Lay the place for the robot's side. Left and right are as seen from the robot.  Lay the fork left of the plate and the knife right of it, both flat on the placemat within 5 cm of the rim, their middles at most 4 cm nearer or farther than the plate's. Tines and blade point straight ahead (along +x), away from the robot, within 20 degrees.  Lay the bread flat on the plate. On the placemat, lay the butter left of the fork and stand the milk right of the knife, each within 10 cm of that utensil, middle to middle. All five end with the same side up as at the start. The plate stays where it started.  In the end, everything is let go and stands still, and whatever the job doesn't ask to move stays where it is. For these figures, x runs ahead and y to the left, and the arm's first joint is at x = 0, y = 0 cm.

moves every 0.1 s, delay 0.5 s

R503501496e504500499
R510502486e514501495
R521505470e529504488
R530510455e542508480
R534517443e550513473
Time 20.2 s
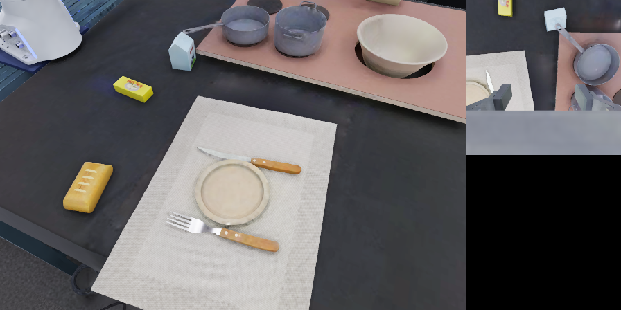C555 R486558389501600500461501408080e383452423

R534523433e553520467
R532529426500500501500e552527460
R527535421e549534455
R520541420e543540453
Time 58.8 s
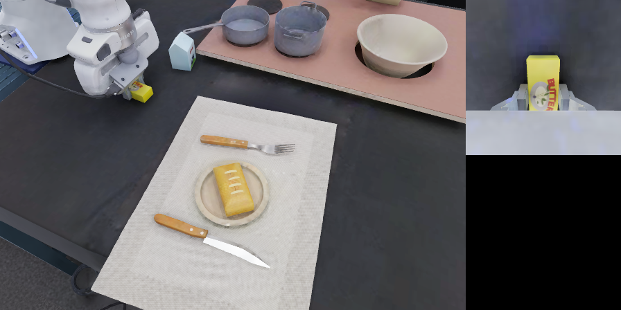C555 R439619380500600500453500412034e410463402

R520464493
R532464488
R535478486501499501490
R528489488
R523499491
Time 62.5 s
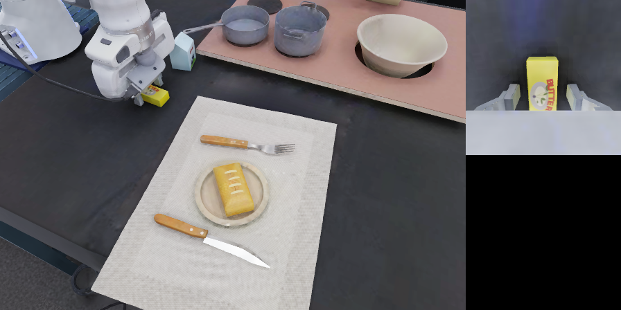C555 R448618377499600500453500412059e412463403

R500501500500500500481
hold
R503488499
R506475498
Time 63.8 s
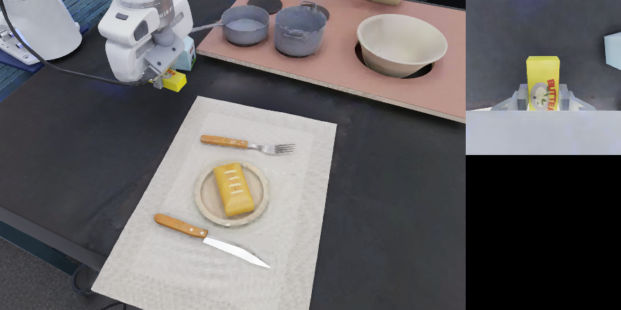C555 R462604372500600500454500411034e405459409

R526505490500499500490
R526504489
R526505489500499501490
R526505489
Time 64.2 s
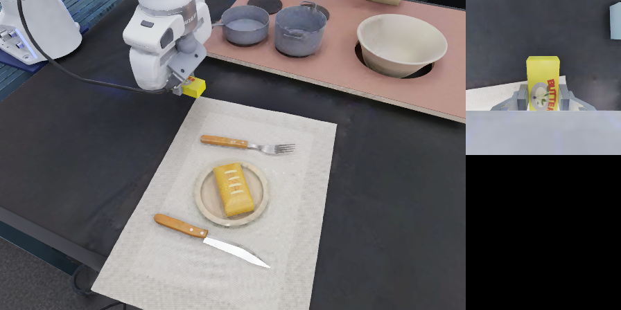C555 R473605367500600500456500410034e411462406

R527505490500499500490
R526504489
R526505489500498500490
R526505488
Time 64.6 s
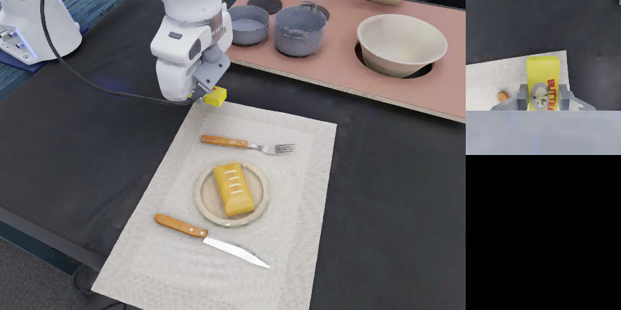C555 R483607363500600500457500410034e417467402

R526505488
R515502493
R513503495
R513504495500499501490
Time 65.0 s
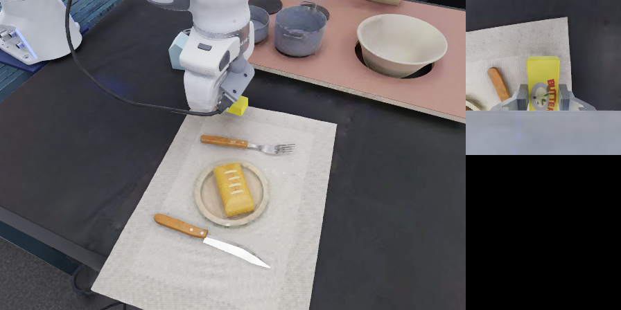C555 R494609359500600500458500409034e424472400

R516506493
R510503495
R504504497
R503505498
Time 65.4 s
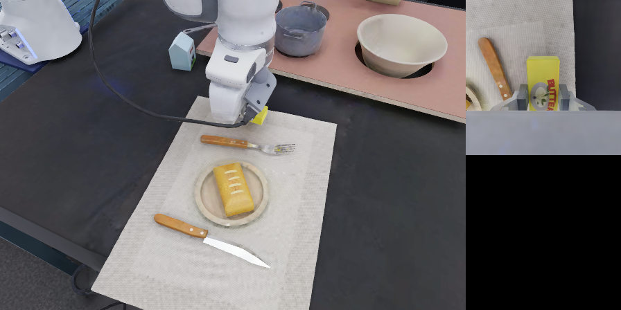C555 R503611355500600500459500409034e429477397

R505507497
R505506497499499500490
R503503498
R501504499
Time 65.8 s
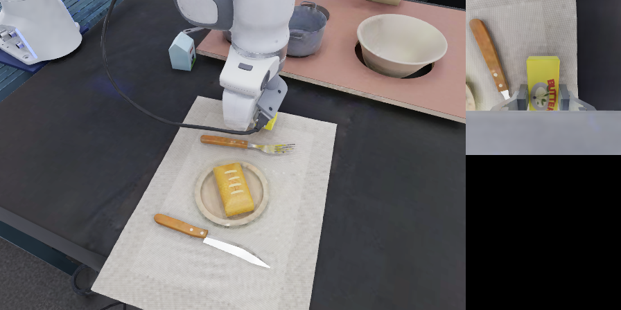C555 R507613354500600500460500409034e432481396

R501505499
R501506499
R501503499500500500516
R501500499500500500516
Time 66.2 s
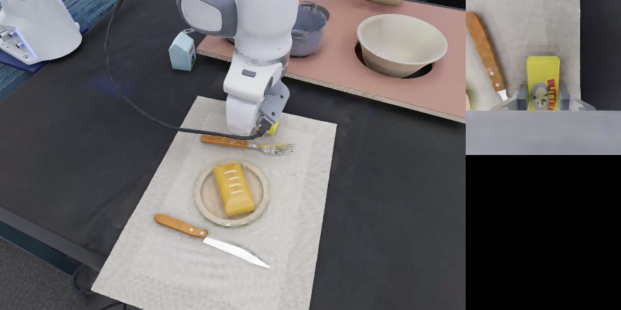C555 R508616353499600500460500408034e433483395

R501499499500500500511
hold
hold
hold
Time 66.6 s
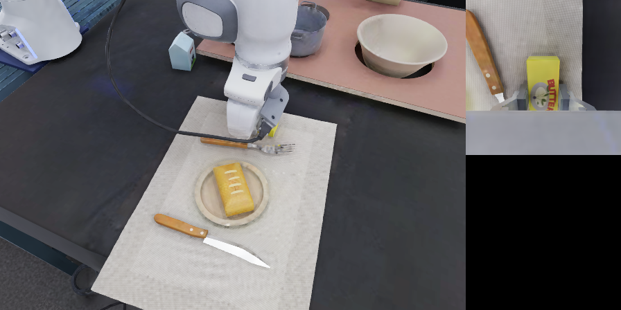C555 R508618353499600500460500408035e434484395

hold
hold
R500487500
R500475500
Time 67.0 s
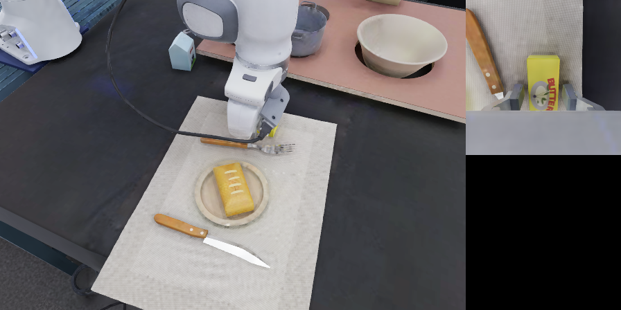C555 R509618353499600500460500408048e434484395

R489463511499499499527
R478462523499498498527
R470466533499497497514
R470468534499497497500
R471471532499497497500
R471472531498498497500
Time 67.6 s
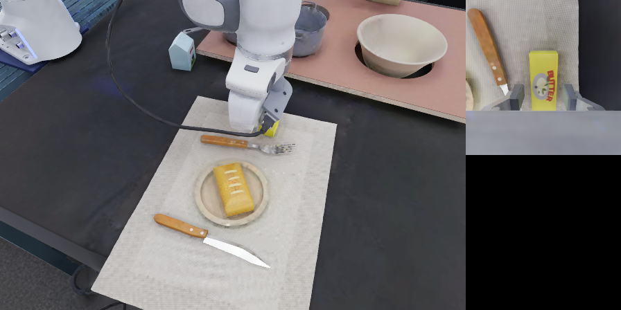C555 R509611353500600500461500408054e431480396

R476483526498498497500
R479492522499498498500
R482501519499498498500
R482501520499498497500
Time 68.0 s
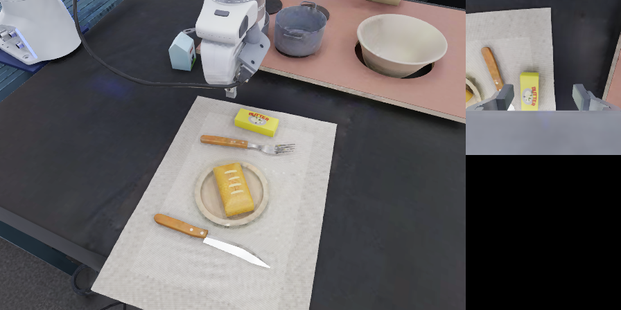C555 R498597366503600499465500406075e418466405

R481501522499497497500
R481502521499498497500
R482503520499498497500
R482503521499498497500
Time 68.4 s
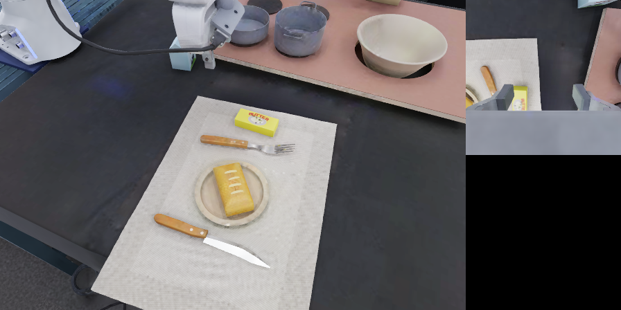C555 R489591376507600498468500405075e406459412

R482503521500498497500
R482503520500498497500
R482503520499497497500
R481503521499498497500
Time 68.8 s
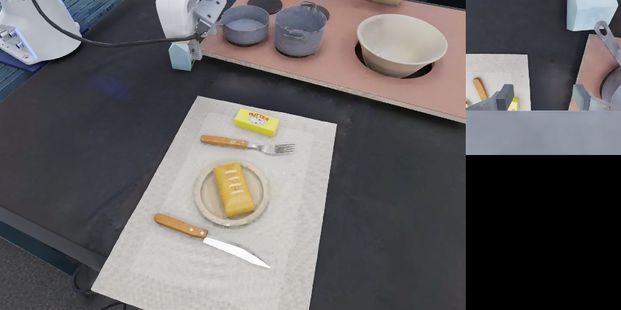C555 R481592385510599496472500404075e401456415

R481503521499498497500
R484502518499498497500
R489501512
R491501509500499498500
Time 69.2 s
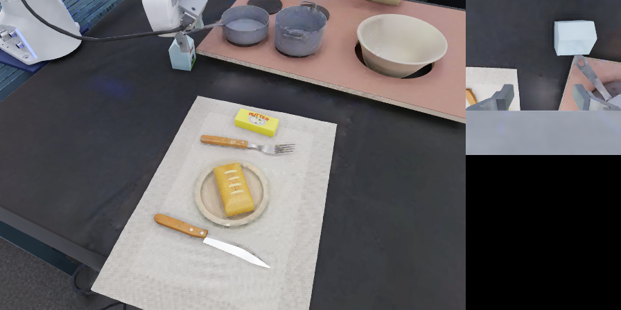C555 R474593393514599496475500403075e397455419

R492502509
R491502510
R492501507500499499500
R495499505
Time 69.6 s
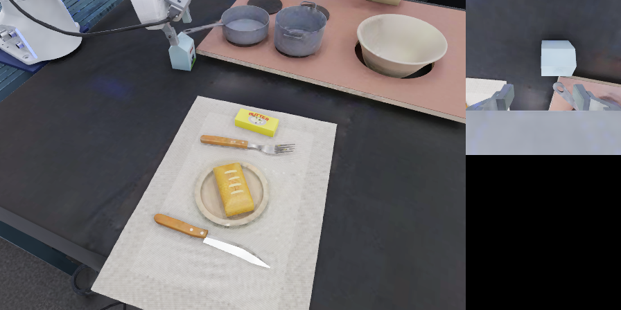C555 R468595401518598496479499402075e393454422

R496502504500499498500
R496503503
R495505504
R496505504
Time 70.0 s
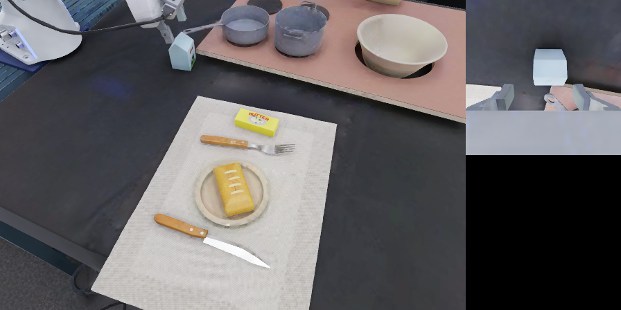C555 R465596404519598496480500402075e392454423

R497503502
R498501501
hold
hold
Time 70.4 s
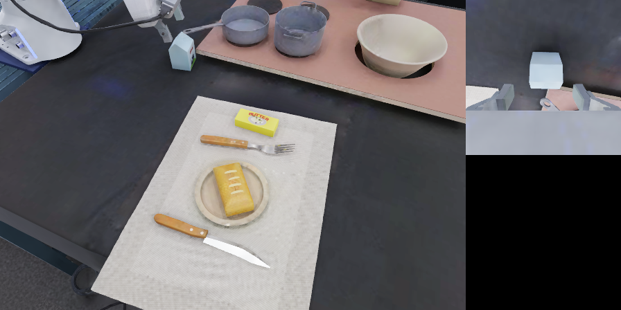C555 R463597406521598496481500402075e392454423

hold
R501510499499499499500
R502519499
R501517499
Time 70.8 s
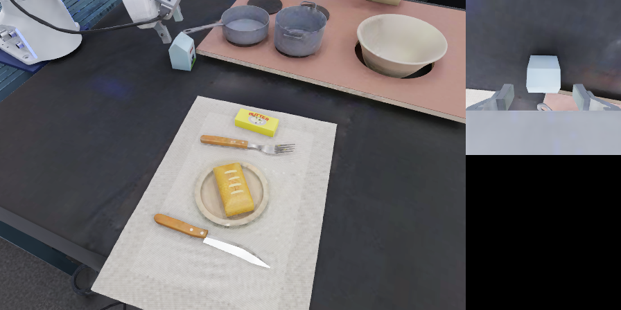C555 R462598407521598496481500402075e394454423

R503513499
R503510500
R502514502
R502509500
R502505499
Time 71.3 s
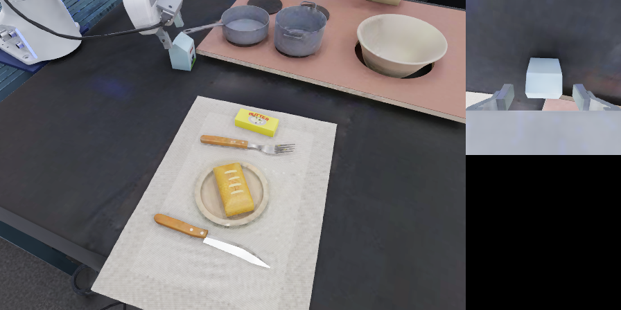C555 R463602407521598495482499402075e400456421

R501506500
R501509500
R502508499
R502506499
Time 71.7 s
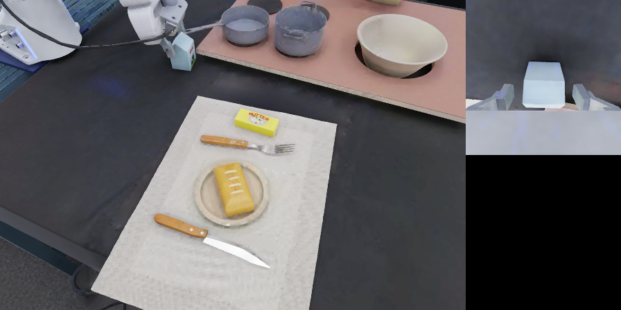C555 R463607407521598496482500402075e408459418

R501507500
R501505500
R501503500500501500460
R501500500500501500460
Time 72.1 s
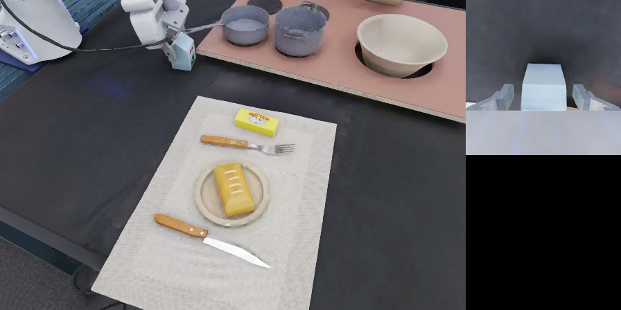C555 R464610407522598496482500402075e412460417

R500500500500500500470
R500500500500500500481
R500500500500500500482
R500500500500500500482
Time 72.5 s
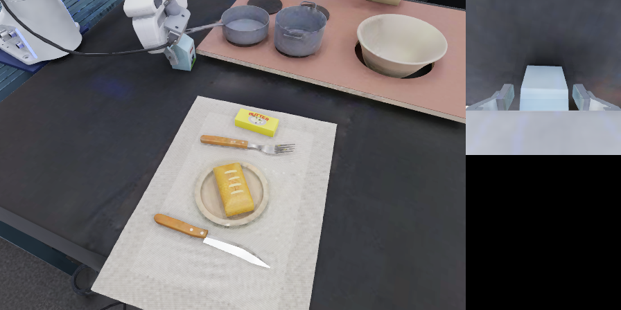C555 R464612406522598496482500402067e415462416

R494498491
R489495482
R485491474
R487489475
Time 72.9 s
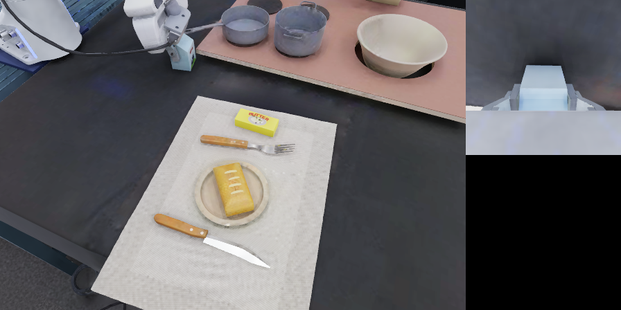C555 R464612406522598495481500402049e415462416

R495476472
R502473477501500499490
R502476479499501500490
R499488490
R503491489499501499490
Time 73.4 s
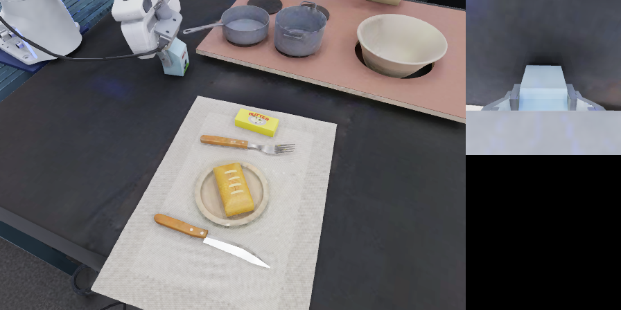C555 R460609398522598495481499402049e410460413

R502493489e489499490
R501497493501500501490e488501485
R500494495503499502490e474501477
R505483479503500501490e454501469
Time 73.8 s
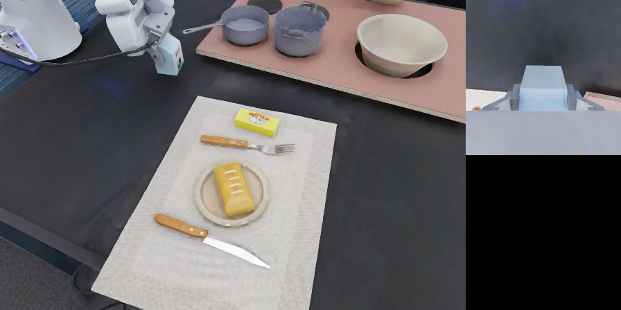C555 R460601389522597494480499402048e397456410

R509480468e455502471
R513476456501501499490e457503473
R515477448500502498490e463504473
R514482448500502498490e472506474
